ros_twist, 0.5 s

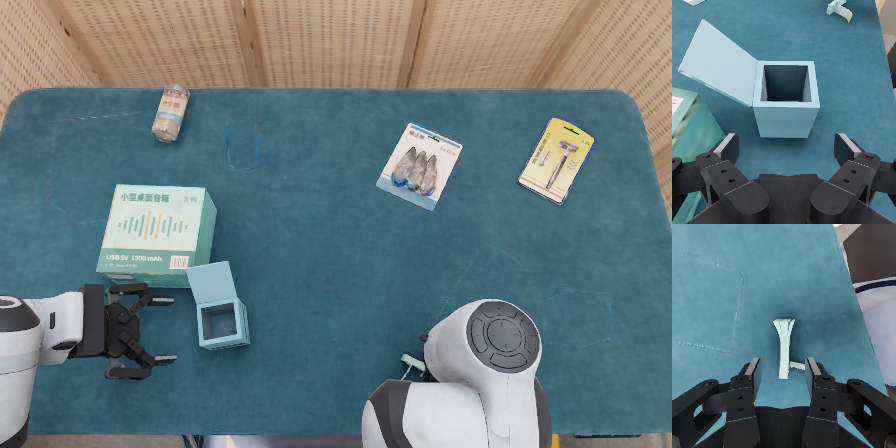R 322 -152 87, 1 -1 -100, -95 31 -1, 40. L 339 280 86, 18 -70 -69, -96 -27 2, 85. Camera 243 8 859, 37 2 -93, 8 -100 1

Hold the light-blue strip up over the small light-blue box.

right_twist: {linear: {x: -0.003, y: -0.010, z: -0.009}, angular: {x: -0.01, y: 0.00, z: -0.06}}
right_gripper: {position: 0.040}
left_twist: {linear: {x: 0.002, y: 0.001, z: 0.002}, angular: {x: 0.00, y: 0.00, z: 0.00}}
left_gripper: {position: 0.085}
